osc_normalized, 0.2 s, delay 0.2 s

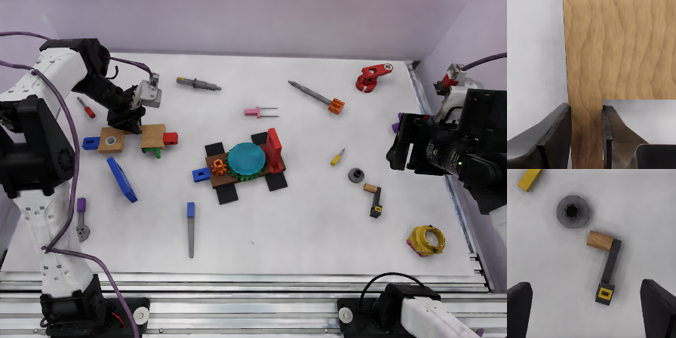R 285 -321 217, 70 -5 -71, -7 -100 0, 62. L 458 294 52, 2 -49 -87, -100 -9 3, 18. Camera -2 3 704, 46 -3 -89, 0 -100 3

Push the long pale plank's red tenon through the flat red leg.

[0.000, 0.000, 0.000, 0.000, 0.000, 0.000, -0.44, -0.001, -0.003, -0.005, 0.002, 0.003, 0.000, 1.00]
